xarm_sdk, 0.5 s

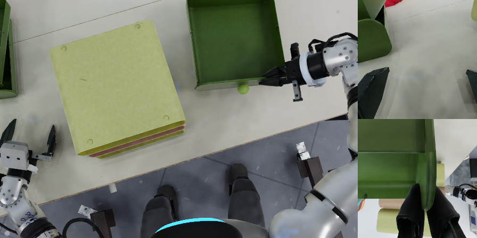R 293 -196 111, 7 74 -67, -100 7 -4, 3. L 307 321 24, 93 -29 -25, -33 -93 -14, 82. Camera 132 16 824, 16 -3 -99, -19 -98 0
right.set_servo_cartesian([293.0, -195.5, 110.6, -177.0, 47.6, -91.7])
right.set_gripper_position(31)
left.set_servo_cartesian([306.7, 321.3, 24.2, -149.9, -73.4, -48.3])
left.set_gripper_position(850)

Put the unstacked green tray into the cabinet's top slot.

right.set_servo_cartesian([264.1, -173.1, 231.4, -169.4, 61.2, -89.4])
right.set_gripper_position(0)
left.set_servo_cartesian([306.7, 321.3, 24.3, -149.9, -73.5, -48.3])
